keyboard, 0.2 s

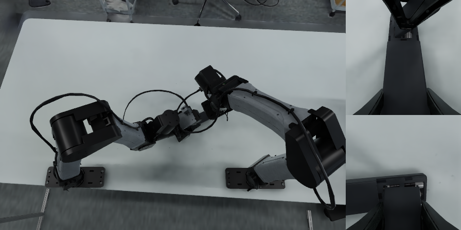R 160 767 291, 11 97 20, 89 -19 42, 37. L 80 805 256, 77 50 38, 44 1 -90, 38. Camera 817, 0 94 33, 100 0 0

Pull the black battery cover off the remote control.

R> d5 r1 w2 i1 l1 x17 L> x38
